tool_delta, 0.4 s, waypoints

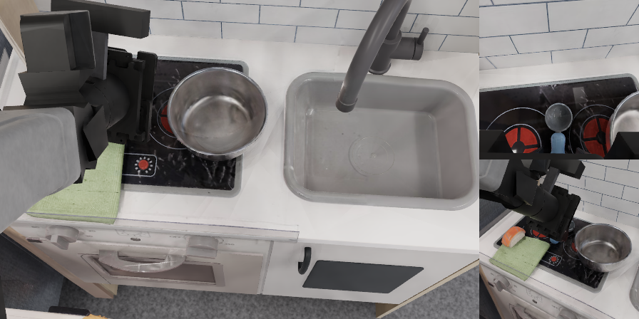R -137 586 317, 14 73 67, 98 -1 -19, 40. Camera 675, 0 91 40, 100 0 0

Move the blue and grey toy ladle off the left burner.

R502499510501503498501
